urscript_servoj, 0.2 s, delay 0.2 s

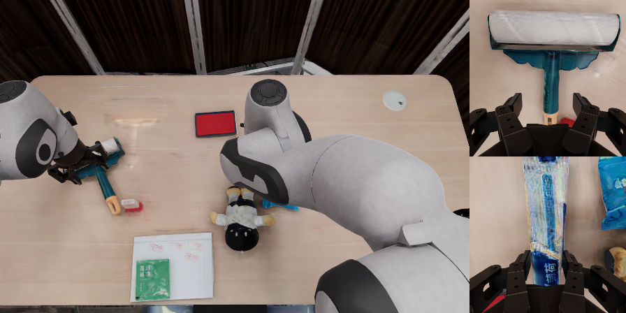R joints 8 32 8 -114 -9 146 78, 587 -86 53, 2 -1 -100, -98 18 -2, 39. L joints 49 26 -35 -123 17 134 -74, 512 365 84, -15 -8 -99, 51 -86 -1, 65. Camera 245 -23 901, 37 0 -93, 1 -100 0
servoj([0.1340, 0.5585, 0.1388, -1.9967, -0.1603, 2.5557, 1.3546]) # right
rq_move(138) # right
servoj([0.8469, 0.4559, -0.6146, -2.1497, 0.3022, 2.3389, -1.2966]) # left
rq_move(60) # left

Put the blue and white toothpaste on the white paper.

servoj([0.0736, 0.3821, 0.2813, -2.1137, -0.1727, 2.4763, 0.8549]) # right
rq_move(255) # right
servoj([0.8377, 0.4814, -0.6082, -2.1338, 0.3063, 2.3424, -1.2994]) # left
rq_move(61) # left
